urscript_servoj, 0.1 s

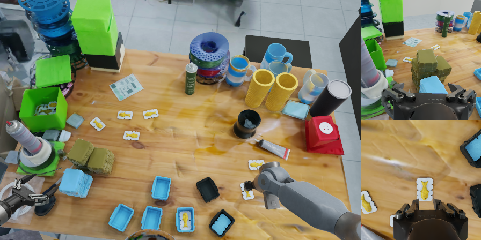R joints -100 -33 41 116 -52 33 -20, 398 -324 58, 20 5 -98, -23 97 0, 33. L joints 131 -52 -110 -122 -52 35 52, 292 454 223, 75 -31 -59, -37 -93 2, 103. Camera 42 -43 1233, 48 3 -88, 10 -99 2
servoj([-1.7369, -0.5759, 0.7121, 2.0303, -0.9050, 0.5815, -0.3530]) # right
rq_move(172) # right
servoj([2.2868, -0.9119, -1.9207, -2.1268, -0.9006, 0.6058, 0.9038]) # left
rq_move(0) # left

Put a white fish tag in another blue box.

servoj([-1.7691, -0.6070, 0.6984, 2.0190, -0.9062, 0.5374, -0.3291]) # right
rq_move(170) # right
